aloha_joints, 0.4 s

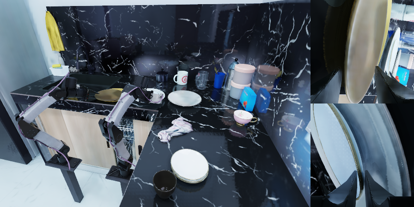R joints -19 76 107 -68 -3 81, 320 -296 31, 78 -22 -59, -60 5 -80, 8. L joints -29 63 89 -49 -5 -86, 268 58 39, 84 -37 -40, 32 -26 91, 37. Camera -626 -579 549, 85 20 -49, 23 -97 0
[-0.508, 1.098, 1.549, -0.862, -0.095, -1.501, 0.43, -0.332, 1.319, 1.868, -1.181, -0.047, 1.419, 0.09]

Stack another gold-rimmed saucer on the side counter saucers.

[-0.435, 1.055, 1.580, -0.959, -0.032, -1.314, 0.54, -0.348, 1.322, 1.972, -1.169, -0.077, 1.434, 0.00]
